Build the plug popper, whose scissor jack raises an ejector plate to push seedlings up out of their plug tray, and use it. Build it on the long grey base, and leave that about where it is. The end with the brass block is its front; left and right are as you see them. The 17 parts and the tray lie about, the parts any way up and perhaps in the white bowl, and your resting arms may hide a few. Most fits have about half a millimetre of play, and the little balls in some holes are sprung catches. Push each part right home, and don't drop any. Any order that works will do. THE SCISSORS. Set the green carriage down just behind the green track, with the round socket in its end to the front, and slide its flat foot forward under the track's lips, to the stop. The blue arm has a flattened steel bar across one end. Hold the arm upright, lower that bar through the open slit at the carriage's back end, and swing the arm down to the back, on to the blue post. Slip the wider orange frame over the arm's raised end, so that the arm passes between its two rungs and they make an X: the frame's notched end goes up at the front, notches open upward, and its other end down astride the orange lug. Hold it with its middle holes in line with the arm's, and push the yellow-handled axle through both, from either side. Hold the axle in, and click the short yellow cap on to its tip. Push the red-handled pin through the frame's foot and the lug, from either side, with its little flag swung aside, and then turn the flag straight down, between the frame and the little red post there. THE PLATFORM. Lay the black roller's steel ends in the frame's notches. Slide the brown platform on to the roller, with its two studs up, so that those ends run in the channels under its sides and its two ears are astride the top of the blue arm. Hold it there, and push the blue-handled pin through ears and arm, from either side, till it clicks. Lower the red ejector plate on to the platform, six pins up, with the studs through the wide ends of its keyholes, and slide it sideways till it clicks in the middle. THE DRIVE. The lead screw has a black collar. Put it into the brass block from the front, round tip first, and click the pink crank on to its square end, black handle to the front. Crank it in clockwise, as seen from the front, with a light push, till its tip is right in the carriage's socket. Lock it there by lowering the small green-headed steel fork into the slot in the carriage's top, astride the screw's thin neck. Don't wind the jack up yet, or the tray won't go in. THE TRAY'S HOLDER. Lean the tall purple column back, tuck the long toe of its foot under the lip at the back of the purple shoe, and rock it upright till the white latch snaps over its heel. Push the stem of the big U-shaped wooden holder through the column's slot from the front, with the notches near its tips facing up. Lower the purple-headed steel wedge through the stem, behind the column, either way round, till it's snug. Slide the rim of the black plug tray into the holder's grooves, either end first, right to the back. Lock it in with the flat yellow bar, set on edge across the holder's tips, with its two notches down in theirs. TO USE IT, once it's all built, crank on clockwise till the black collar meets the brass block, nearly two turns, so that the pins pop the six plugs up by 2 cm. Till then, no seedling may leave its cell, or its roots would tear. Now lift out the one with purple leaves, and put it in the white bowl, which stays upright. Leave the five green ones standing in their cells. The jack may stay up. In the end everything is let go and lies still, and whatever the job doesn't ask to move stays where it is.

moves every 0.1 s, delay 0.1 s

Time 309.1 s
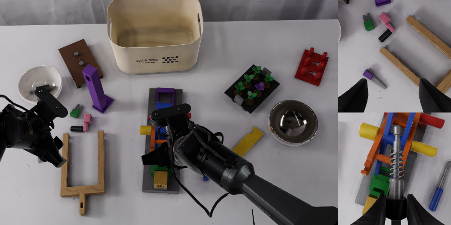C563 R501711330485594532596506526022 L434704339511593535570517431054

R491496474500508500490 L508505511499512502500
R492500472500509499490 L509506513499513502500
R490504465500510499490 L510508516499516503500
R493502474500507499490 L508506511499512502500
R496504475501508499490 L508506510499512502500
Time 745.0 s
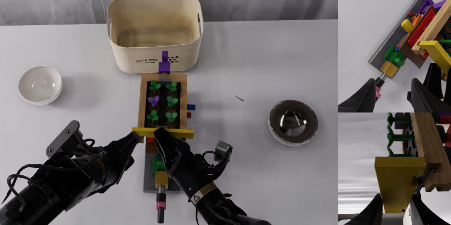C563 R494690334442503581502600497029 L475685316521588543570456557037

R500496500
R500498500
R500498500
hold
R499501501
R498504502
R497506502500499501490
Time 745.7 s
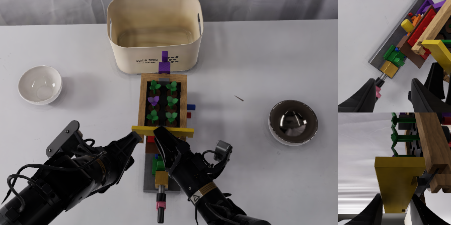C563 R494689334442502581501600499029 L475685316521588543570456557037

R497505501
R497502500
R498500499
R498500499
hold
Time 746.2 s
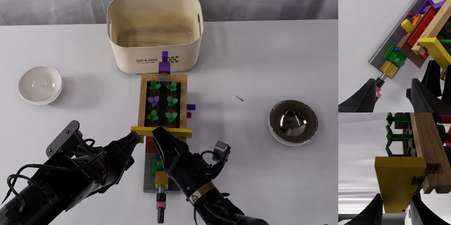C563 R494691335442502581500600498029 L475685316521588543570456557037

hold
hold
R498500499
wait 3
R500501501500499500490
R500501502500498500490
R501501502
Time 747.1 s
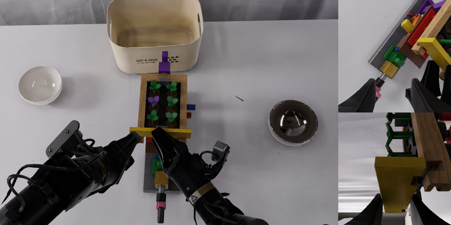C563 R493691334441501580500600498029 L475685316521588543570456557037

R502500502
R502502502
R502503502
R502503502
R502503501
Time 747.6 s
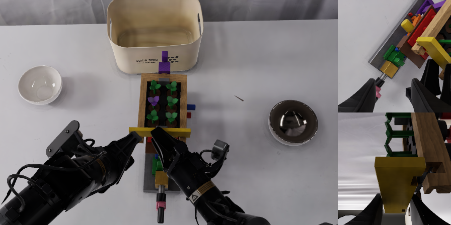C563 R493691335439501580500600499029 L475685316521588543570456557037

R502502501
R502502501
R502502501
R502502501
R503502501
R503501501
R502501501
R503502501
R503502501
R503501501
R503502501
R503502501
R503502501
R503501501
R503500501
R502500501
R502500500
R502500500
R502500500
R502500500
R502500500
R502500500
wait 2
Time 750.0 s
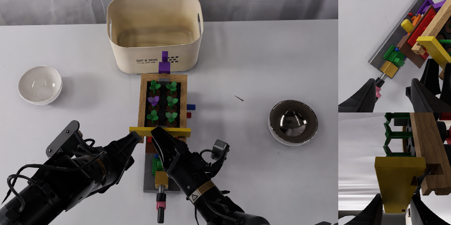C563 R493691335440501580500600499029 L475685316521588543569456557037

hold
hold
hold
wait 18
R501499500500501500490
R501499501500502500490
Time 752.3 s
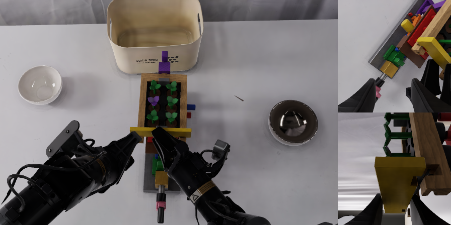C563 R493691335440501580500600499029 L475685316521588543569456557037

hold
hold
R498499498
R498499498
R498499499
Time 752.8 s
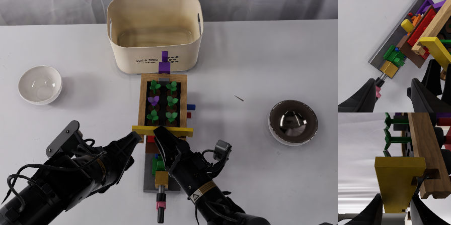C563 R494691335442502581500600498029 L475685316521588543569456557037

R498499499
R497499499
R497499499
R497499499
R498499499
R498499499
R498499499
R498499499
R498499499
R498499499
R498499499
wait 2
R498500499
R497500499
R498500499
hold
R500501501
R500502501
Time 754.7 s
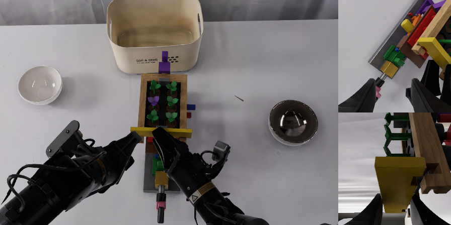C563 R493691335441502581500600498029 L475685316521588543569456557037

R500503501
R500504501
R500504501
R500503501
R500502501
R500502501
R500502500
R500502500
R500502500
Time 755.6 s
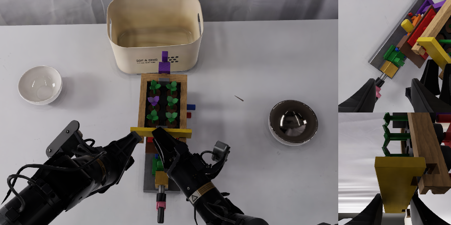C563 R493692335441502581501600498029 L475685316521588543569456557037

R500502501
R500502501
R500502501
hold
hold
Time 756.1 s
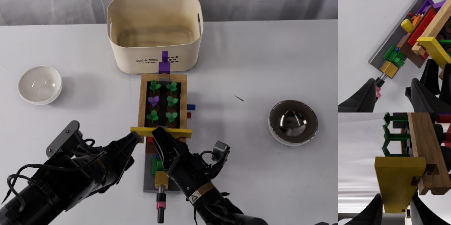C563 R493692335441501581500600499029 L475685316521588543569456557037

hold
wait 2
R500502500
R500502499
R500503499
R501504499
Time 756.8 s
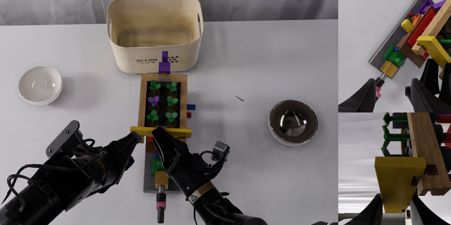C563 R493692335441501581500600499029 L475685316521588543569456557037

R501504499
R501505499
R501506499
R501506499
R501506499
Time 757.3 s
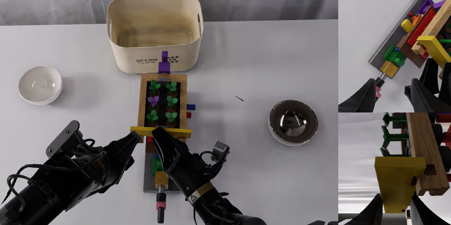C563 R493692335442500581499600499029 L475685316521588543569456557037

R501506499
R501506499
R501506498
R500505498
R500505498
R501505499
R501505499
R501505499
R501505498
R501505499
R500505498
R500505498
R501504498
R502502498
R502502497
R502503497
R502503497
R502503498
R502503498
R502503498
R502503498
R502503498
R502502498
R502502498
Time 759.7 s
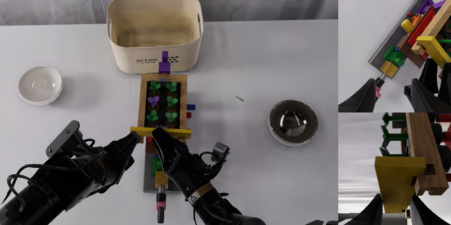C563 R493692335442500581499600500029 L475685316521588543569456557038

R502502498
R501502498
R501501498
R501501498
R501501498
R501501498
R501501498
R501501498
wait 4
R500503499
R501505499
R501505499
R500504499
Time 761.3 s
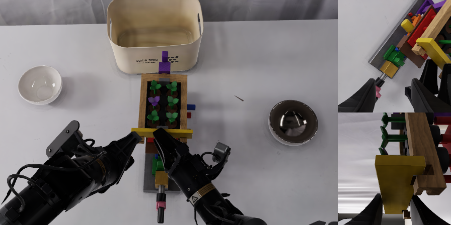C563 R494693335442501581500600499029 L475685316521588543569456557038

R499502500
R499502501
R499502501
R500502501
R500502501
R500502502
R499502502
R499502502
R499502501
R499502502
R499502502
R499502502
R499501503
R500501503
R499501503
R498501503
R498501503
R498501502
R499501503
R498501503
R498501503
R498501503
R498501502
R498501502
R499501503
R499501502
R499501502
R499501502
R499501503
R499501503
R499501503
R499501503
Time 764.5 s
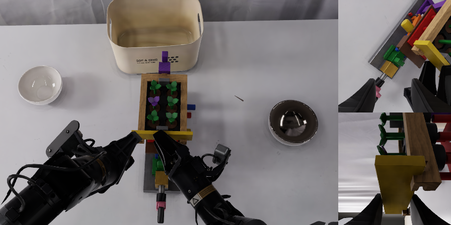C563 R494693334441501581500600499030 L475685316521588543569456557038

R499501504
R499501504
R499501503
R499501503
R499501503
